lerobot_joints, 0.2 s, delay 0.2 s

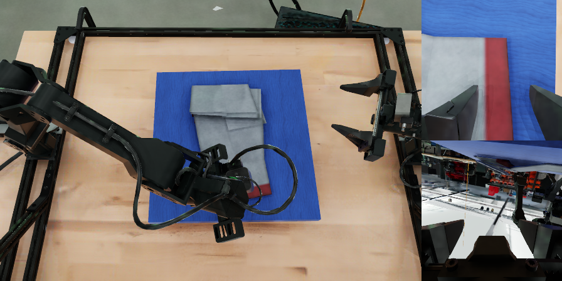R joints 14 0 0 0 27 -7, 28 -223 191, 25 97 -3, -96 25 -15, 80. L joints -21 116 85 -26 -21 -26, -133 -25 108, 14 -59 -79, -98 -20 -2, 40. Camera -309 22 801, 39 2 -92, 2 -100 -2
{"right_j1.pos": 13.8, "right_j2.pos": 0.4, "right_j3.pos": -0.4, "right_j4.pos": -0.3, "right_j5.pos": 27.4, "right_j6.pos": -7.3, "right_grip.pos": 100, "left_j1.pos": -21.1, "left_j2.pos": 115.8, "left_j3.pos": 84.6, "left_j4.pos": -26.0, "left_j5.pos": -21.2, "left_j6.pos": -26.4, "left_grip.pos": 50}

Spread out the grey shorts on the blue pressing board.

{"right_j1.pos": 13.8, "right_j2.pos": 0.4, "right_j3.pos": -0.4, "right_j4.pos": -0.3, "right_j5.pos": 27.4, "right_j6.pos": -7.3, "right_grip.pos": 100, "left_j1.pos": -21.1, "left_j2.pos": 116.5, "left_j3.pos": 83.7, "left_j4.pos": -24.5, "left_j5.pos": -21.2, "left_j6.pos": -26.3, "left_grip.pos": 50}
